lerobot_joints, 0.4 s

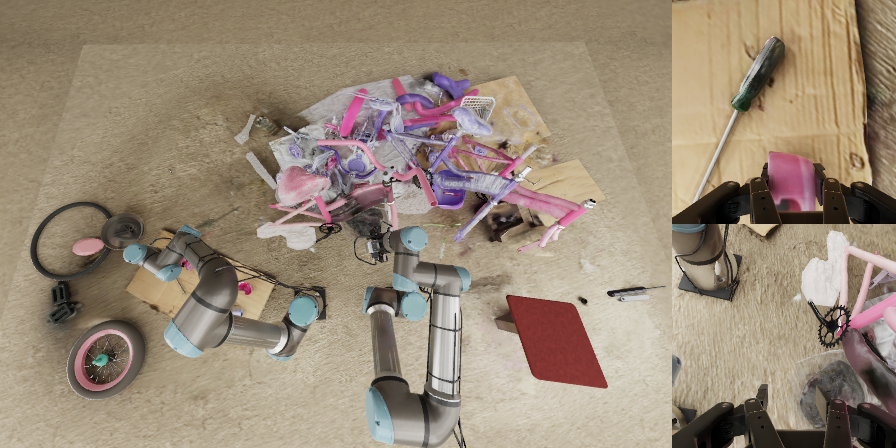R joints 81 -132 127 -88 -74 71, 249 -58 272, 9 26 -96, 97 17 14, 54. L joints 147 -58 94 -125 -90 178, 231 843 43, 0 0 -100, 87 -50 0, 44. Camera 94 113 1248, 25 -3 -97, -3 -100 2
{"right_j1.pos": 81.0, "right_j2.pos": -131.8, "right_j3.pos": 126.9, "right_j4.pos": -88.0, "right_j5.pos": -74.1, "right_j6.pos": 70.7, "right_grip.pos": 61, "left_j1.pos": 147.5, "left_j2.pos": -58.5, "left_j3.pos": 93.6, "left_j4.pos": -125.0, "left_j5.pos": -90.0, "left_j6.pos": 177.7, "left_grip.pos": 51}

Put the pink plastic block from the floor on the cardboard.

{"right_j1.pos": 81.0, "right_j2.pos": -131.8, "right_j3.pos": 126.9, "right_j4.pos": -88.0, "right_j5.pos": -74.1, "right_j6.pos": 70.7, "right_grip.pos": 62, "left_j1.pos": 147.4, "left_j2.pos": -57.0, "left_j3.pos": 94.4, "left_j4.pos": -127.1, "left_j5.pos": -90.0, "left_j6.pos": 177.6, "left_grip.pos": 5}
